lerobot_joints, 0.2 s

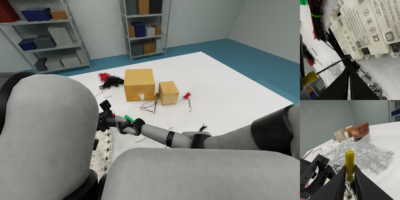R joints -9 -7 -66 -74 28 0 -19, 358 362 109, 10 99 -2, 93 -11 -36, 17. L joints -33 101 -83 -116 -31 7 10, 310 383 44, 60 -9 -79, -75 29 -60, 2. Torso joints 613. Base. Camera 61 58 574, 69 1 -73, 2 -100 1
{"right_j1.pos": -9.2, "right_j2.pos": -6.9, "right_j3.pos": -66.2, "right_j4.pos": -74.3, "right_j5.pos": 28.1, "right_j6.pos": 0.2, "right_j7.pos": -18.7, "right_grip.pos": 19, "left_j1.pos": -33.3, "left_j2.pos": 100.8, "left_j3.pos": -83.2, "left_j4.pos": -116.1, "left_j5.pos": -30.7, "left_j6.pos": 7.0, "left_j7.pos": 9.8, "left_grip.pos": 2, "t1.pos": 612.8, "forward.pos": 0.0, "left.pos": 0.0, "turn_left.pos": 0.0}

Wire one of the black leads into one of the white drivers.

{"right_j1.pos": -9.7, "right_j2.pos": -7.7, "right_j3.pos": -66.0, "right_j4.pos": -75.1, "right_j5.pos": 28.5, "right_j6.pos": 1.8, "right_j7.pos": -17.7, "right_grip.pos": 0, "left_j1.pos": -33.3, "left_j2.pos": 100.8, "left_j3.pos": -83.2, "left_j4.pos": -116.1, "left_j5.pos": -30.7, "left_j6.pos": 7.0, "left_j7.pos": 9.8, "left_grip.pos": 0, "t1.pos": 612.8, "forward.pos": 0.0, "left.pos": 0.0, "turn_left.pos": 0.0}
